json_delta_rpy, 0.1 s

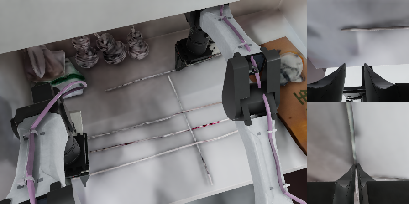R 527 -198 13, 10 1 -99, -99 3 -10, 3. L 281 174 63, 0 0 -100, -19 -98 0, 29. Camera 39 80 750, 47 -18 -86, -36 -93 0

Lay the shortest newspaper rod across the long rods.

{"right": {"position": {"x": -0.1, "y": 0.4, "z": 0.0}, "grip": 0.00}}
